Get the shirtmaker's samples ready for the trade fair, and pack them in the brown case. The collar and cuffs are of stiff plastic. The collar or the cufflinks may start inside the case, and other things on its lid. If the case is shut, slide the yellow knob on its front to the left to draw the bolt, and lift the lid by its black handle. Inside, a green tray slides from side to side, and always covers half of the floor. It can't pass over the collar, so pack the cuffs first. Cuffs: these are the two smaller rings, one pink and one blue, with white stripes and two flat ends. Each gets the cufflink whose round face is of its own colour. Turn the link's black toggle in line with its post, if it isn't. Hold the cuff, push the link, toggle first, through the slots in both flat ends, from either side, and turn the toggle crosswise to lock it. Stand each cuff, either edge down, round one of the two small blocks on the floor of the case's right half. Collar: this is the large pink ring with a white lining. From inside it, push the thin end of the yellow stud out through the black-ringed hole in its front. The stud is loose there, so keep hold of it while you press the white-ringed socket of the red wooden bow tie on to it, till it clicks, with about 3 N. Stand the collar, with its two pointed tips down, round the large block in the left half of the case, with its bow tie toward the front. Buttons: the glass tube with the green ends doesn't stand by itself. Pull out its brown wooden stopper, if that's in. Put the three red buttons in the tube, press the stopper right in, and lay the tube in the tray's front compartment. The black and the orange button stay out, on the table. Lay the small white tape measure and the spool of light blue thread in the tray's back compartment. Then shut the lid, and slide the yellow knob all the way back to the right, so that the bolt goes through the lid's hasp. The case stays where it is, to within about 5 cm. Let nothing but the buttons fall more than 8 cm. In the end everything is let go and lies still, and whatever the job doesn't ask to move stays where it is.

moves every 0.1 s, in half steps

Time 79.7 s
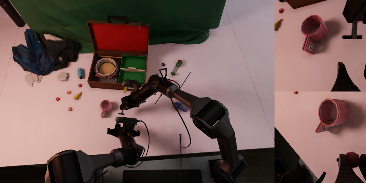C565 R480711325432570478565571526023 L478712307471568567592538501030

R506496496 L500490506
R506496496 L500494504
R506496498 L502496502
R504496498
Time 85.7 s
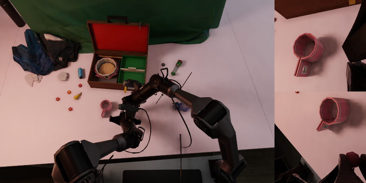C565 R480710325431569477564572525023 L479714321472571565593537499006

R500504502 L500500500500500500495
R500504504 L498500500
R500502504 L498500500500500502504
R500502502
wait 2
R500502502
hold
R500502504
hold
L500498500500500500540
L500498500500500500540
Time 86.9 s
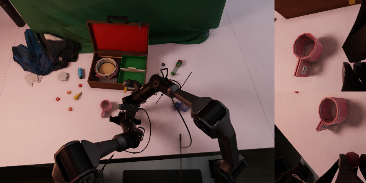C565 R481711325432569477565572525023 L479714321472571565593537499027

L498498500500500500540
R500496502 L498498498500500500537
R500494502 L498498498500500500523
R500494502 L498498498500500500509
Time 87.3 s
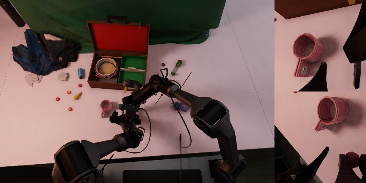C565 R481711325432569476565572525023 L479714321472571565593537499073

R498494500
R498494500
R500494500
R500494502
R500494502
R500494502 L499498488
R498494500 L500498476
R498494500 L493492453496496498500
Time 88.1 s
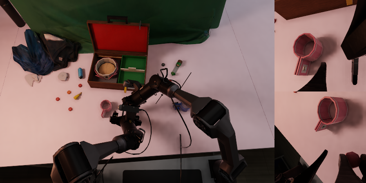C565 R481711325432569476565572525023 L480713319473571565593537498073

R498496500 L483486437494494496500
R500496502 L460474441485486489500
R500494502 L441466452477482482500
R500494500 L434468471470480478500
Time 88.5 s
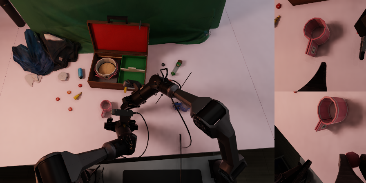C565 R481711325432569476565572525023 L474707311475578558596529503073

R498494500 L431474485468480478500
R498496500 L439486506468480476500
R500494500 L454490525468482472500
R500494502 L468498550470482468500
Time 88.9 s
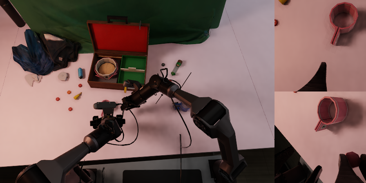C565 R481711325432569476565572525023 L462705311477590537597519513073

R500494500 L477506568472482466500
R498494500 L486516575478486470500
R498494500 L493520572484490477500
R500496500 L497520562487492483500
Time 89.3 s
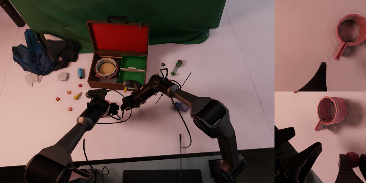C565 R481711325432569476565572525023 L458707321488597522598508520073

R500494502 L500516554491492485500
R500496502 L501512544493494489500
R500494500 L500512534495494492500
R498494500 L500510528496496494500
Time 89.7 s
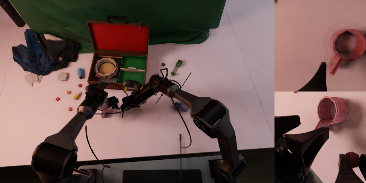C565 R481711325432569476565572525023 L458709327492598518597504523073

R498496500 L500510526496496494500
R500494500 L500510524496496494500
R500494502 L500510524498496494500
R500496500 L500510524498496494500
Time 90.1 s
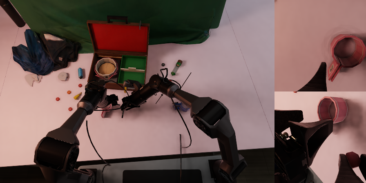C565 R481711325432569476565572525023 L458710330494599515597502524073

R498496500 L500508522
R498496500 L501504516
R500494500 L499502512
R500494500 L499502510
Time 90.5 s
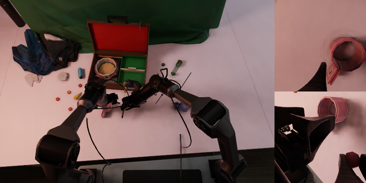C565 R481711325432569476565572525023 L458711331495599515597501525073

R500496500 L499504508
R500494500 L501504508
R500496500 L501504508
R500496500 L501504508
R500496500 L501504508
R500494500 L501504508
R498494500 L499502508
R498496500 L500500506
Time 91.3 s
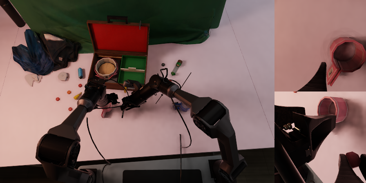C565 R481711325432569476565572525023 L457711331495599514597501526073

R500496500 L500498506
R500496500 L502500504
R500496500 L502500504
R498494500
R500494500
R500496500
R500496500
R498496500
R498496500
R500496500
R500496500
R500496500
R500496500
R500496500
R498496500 L498512502
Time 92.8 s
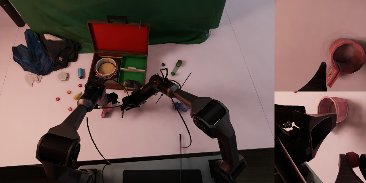C565 R481711325432569476565572525023 L458711332496599515597500526073

R498496500 L498526504
R500496500 L498534504
R500496500 L496538500
R500496500 L494536496
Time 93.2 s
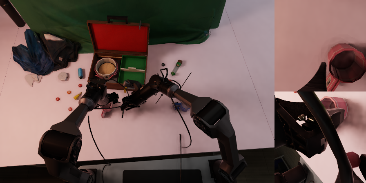C565 R481711325432569476565572525023 L458715334496599516597499525073

R498496500 L494530494
R500496500 L495524492
L495524492
L494524494
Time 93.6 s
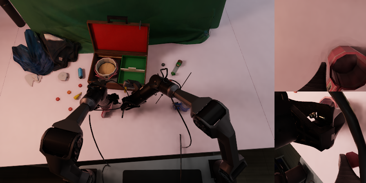C565 R481711325432569476565572525023 L458719334497599516597499525073

L494526494
L495520492
L493514491
L493510489
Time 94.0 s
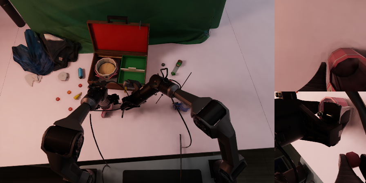C565 R481710325432569477565572525023 L458721334497599516597499525073

L493508489
L495508490
L495508490
L495508490
L495508490
L495508490
L495506492
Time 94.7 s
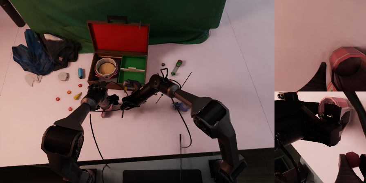C565 R481710325432569477565572525023 L458721334497599515597500525073

L496502496
hold
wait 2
R502502502498506500500 L498500498498500500494
R504504504494514500500 L498500498498500500494
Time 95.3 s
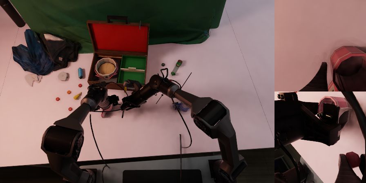C565 R481711325432569477565572524023 L457722333496599515597500525070

R505506508486526501500 L498500498498500500488
R505508512480536501500 L498500498500500500488
R503510516476542500500 L498486498500500500488
R502510522476544502500 L500474498498500500488
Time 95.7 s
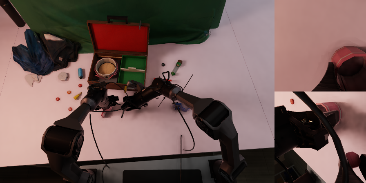C565 R481713326428568483568573505023 L457722333496599514597500526054

R500510522476544502500 L490464501498492500488
R498510522476544502500 L479454509500482500488
R494508522474546502500 L467462518502468500494
R491508519474544502500 L458474521504458498494
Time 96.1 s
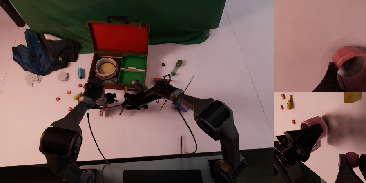C565 R481715329425566493566573479023 L454717334494599513593500536054

R487510515474544500500 L452482523504454500494
R483510513474544500500 L450488522502454500504
R479512511474544502500 L450492522500454500500
R477512510474544502500 L450494522500454500500
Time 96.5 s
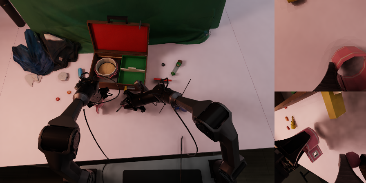C565 R479716332424565503557569455023 L446717338491599512581500559054

R475512512474542502500 L461504517500462500500
R473516512474542500500 L471514514500472500500
R469520512474542500500 L483520509500484500500
R463520513474544500500 L493520508500492500500
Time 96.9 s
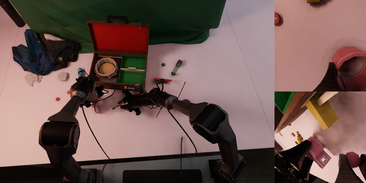C565 R475718333426566512545562435023 L441720339489599509571501571054

R459518515474544502500 L497510510
R457518515476542502500 L500504506
R469514510484528501500 L500500504
R473514506490518499500 L498498504
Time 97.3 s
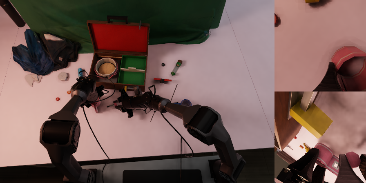C565 R469720334428567519529553421023 L441721340489599510570501571054

R476514504494510500500
R476514504496508500500
R476514500496506500500
R480512501496506500500
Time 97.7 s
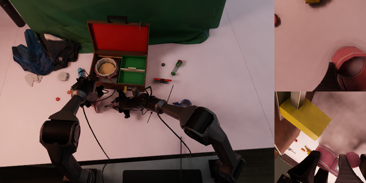C565 R466721334429568520526551418023 L441721340489599510570501571054

R480512501
R480512501
R480512499
R486510501
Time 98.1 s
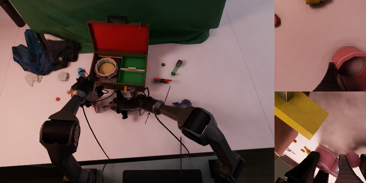C565 R464722334430568520525550417023 L441721340489599510570501571054

R490506501
R494506504
R494506504
R494506504
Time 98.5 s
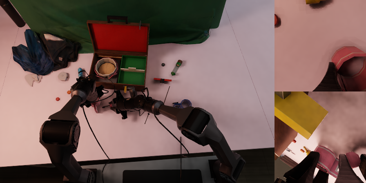C565 R463722334430568520525550417023 L441721340489599510570501571054

R494506504
R496504504
R496506504
R496506502
R496506502
R496504504
R496506502
R496506502
R496506504
R496506502
R496506502
R496504502
R496506502
R496506502
R496506502
R496506502
R496506502
R496506502
R496506502
R496506502
R490506499
R484504497 L500502500
R484504499
R482506499
R482506499
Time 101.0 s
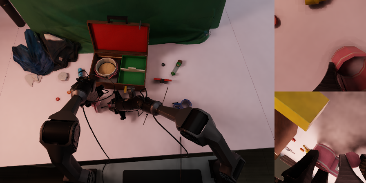C565 R461722333430568520525550417023 L441721340489599510570501571054

R486506501
R490506501
R494506504
R494506504
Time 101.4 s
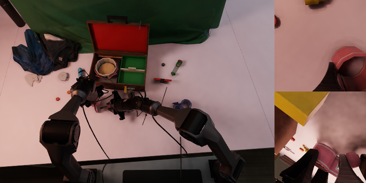C565 R460722333430568520525550417023 L441721340489599510570501571054

R496506504
R496504504
R496506504
R496506504
R496506504
R496506504
R496504504
R496506504
R496506504
R496506504
R496506504
R496506504
R496504502
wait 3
R492498499 L500498500
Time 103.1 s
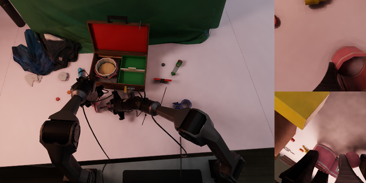C565 R460723333430568520525550417023 L441721340489599510570501571054

R488496499 L500496500
R486496497
R486498495
R490500497
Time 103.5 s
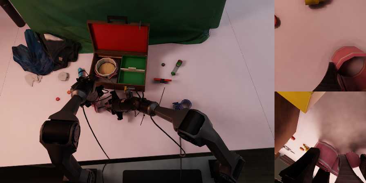C565 R458722332430568521525550417023 L441721340489599510570501571054

R496502498
R498500500
hold
hold
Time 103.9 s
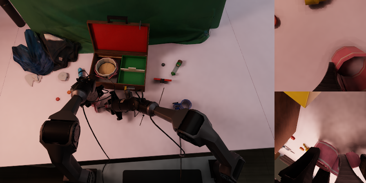C565 R457722332430568521525550417023 L441721340489599510570501571054

hold
hold
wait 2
R494500498500500500490
R488500495
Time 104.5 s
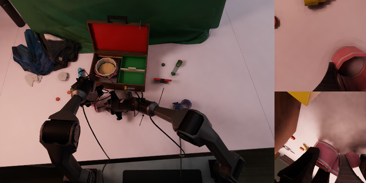C565 R457722332430568521525551417022 L441721340489599510570500571054

R490500495
R488500495
R486500497
R488500497
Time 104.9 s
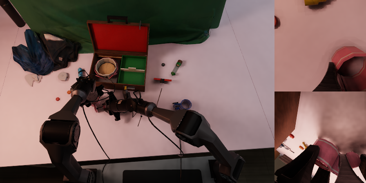C565 R455722332430568521524550417022 L441721340489599510570500571054

R486500497
R486500495
R488500495
R486500495
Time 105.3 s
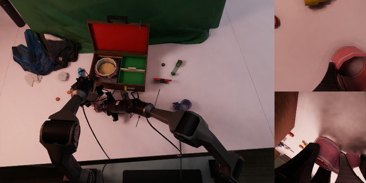C565 R452722331430568521524551417022 L441721340489599510570500571054

R486500495
R486502495
R486502493
R486502493
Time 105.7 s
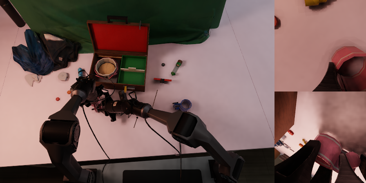C565 R450722331430568521524551417022 L441721340489599510570500571054

R488502493
R488502493
R488502493
R488502493
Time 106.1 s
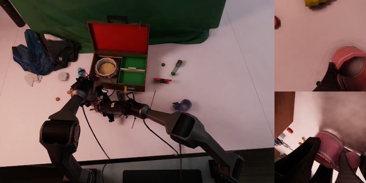C565 R447722330430568521524551417022 L441721340489599510570500571054

R488502493498500502490
R486502493498498504490
R488502493
R490502495
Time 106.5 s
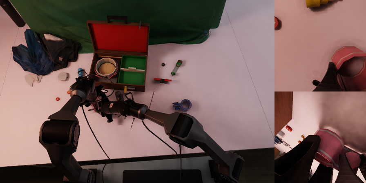C565 R445722330429567521524551417022 L440721340489599510570501571054

R492502495498498502490
R494502494 L504502500
R496502494 L504502500
R498502494 L506500500
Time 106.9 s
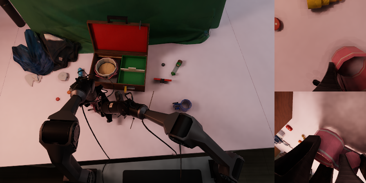C565 R445722330428567521523551417022 L440720340488599510570501571054

R498502494 L506500500
R498502494 L506502500
R498502494 L506502500
R504502496500500498490 L506500500
R508502497500502494490 L506502500
R508502497 L506502500
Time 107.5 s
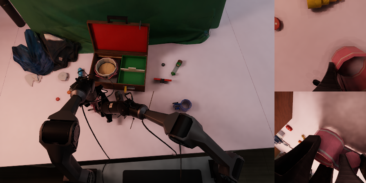C565 R445722330429567521523551417022 L440720340488599510570501571054

R506502496 L506500500
R506504496 L504500500
R504502496 L504500500
R504504498
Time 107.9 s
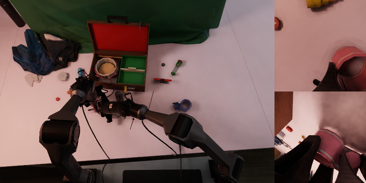C565 R445722330430568522523551417022 L440720340488599510570501571054

R504502498 L504500500
R504502496
R504502496
R504504498
R504502498
R504502496
R504502496
R504504496
R504502496
R504502496
R504502496
R504502496
R504504498
R504502498
R504502498
R504502498
R504502498
R504504498
R502502498
R502502498
R502504498 L500502500500500500514
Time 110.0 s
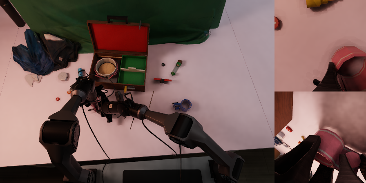C565 R446722330430568522523551417022 L440720340488599510570501571056

R502504500 L500502500500500500513
R502504502 L498502500500500500508
R500504502500500500490 L492502499
R500504502 L488490503
